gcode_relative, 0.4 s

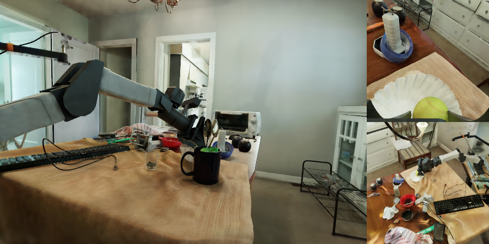R 677 75 80, 81 -28 -51, -22 -96 18, 57. Camera 177 -388 235, 67 74 -9, 74 -67 5

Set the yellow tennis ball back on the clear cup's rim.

G91 G1 X4.8 Y14.7 Z56.3 A1.5 B-6.4 C0.9 S49.6
